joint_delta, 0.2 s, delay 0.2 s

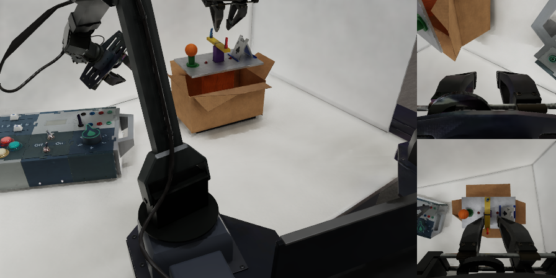R joints 34 30 -36 -12 76 33, 496 -7 286, 38 4 -92, 4 -100 -3, 28. L joints 12 19 12 -63 47 37, 511 262 188, 52 -56 -65, -4 74 -67, 29. Camera -395 415 586, 76 -33 -56, -39 -92 0

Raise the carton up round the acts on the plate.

R401396628655427404499 L500500500500500500499
